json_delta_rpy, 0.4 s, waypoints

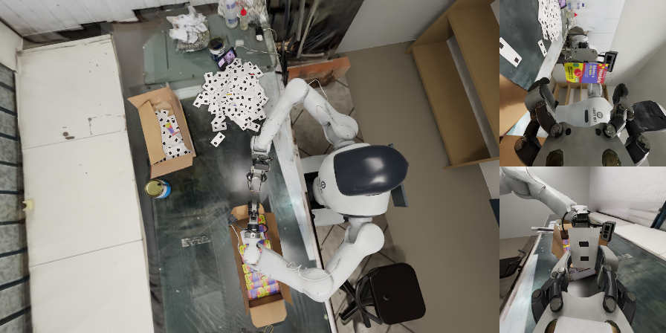R 439 -22 286, 25 96 14, 97 -25 2, 46. L 451 30 284, -16 -99 -4, 0 -4 100, 107. Camera 475 48 1388, -2 -17 -99, -99 12 0

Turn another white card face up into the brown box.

{"right": {"position": {"x": 0.8, "y": -0.3, "z": 1.3}, "rotation": {"roll": 0.1, "pitch": -0.1, "yaw": 0.0}, "grip": 0.25}, "left": {"position": {"x": -8.5, "y": -39.2, "z": 2.5}, "rotation": {"roll": -2.2, "pitch": -0.6, "yaw": 0.3}}}
